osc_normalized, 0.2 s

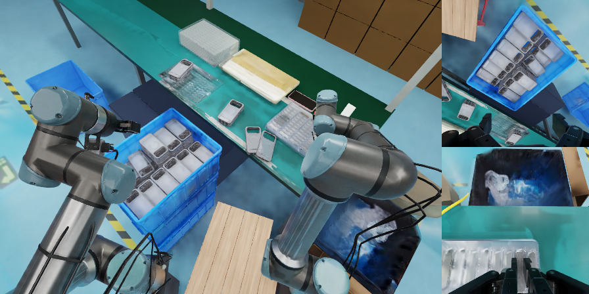R 548 -440 71, -23 -25 -94, -73 68 0, 13. L 373 356 420, 48 -2 -88, 2 100 -1, 88. Camera -82 48 1039, 55 0 -84, 3 -100 3

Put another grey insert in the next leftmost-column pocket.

[0.047, 0.048, 0.003, 0.000, 0.000, 0.000, 0.72, 0.000, 0.000, 0.000, 0.000, 0.000, 0.000, -1.00]
